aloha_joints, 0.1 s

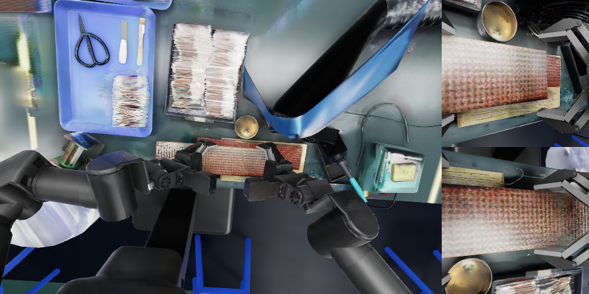R joints 99 -84 -59 -132 -18 16 38, 221 -272 82, 1 47 -88, 100 -1 1, 104. L joints -35 21 -75 -123 26 68 -13, 222 -151 74, -1 -64 -77, -100 1 1, 84. Camera 447 -154 797, -25 -2 -97, 7 -100 1
[-0.609, 0.359, -1.301, -2.140, 0.462, 1.187, -0.228, 0.79, 1.728, -1.458, -1.030, -2.305, -0.318, 0.277, 0.657, 0.97]

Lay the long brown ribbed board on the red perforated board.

[-0.609, 0.359, -1.301, -2.140, 0.462, 1.187, -0.228, 0.65, 1.733, -1.468, -1.023, -2.293, -0.317, 0.269, 0.647, 0.98]
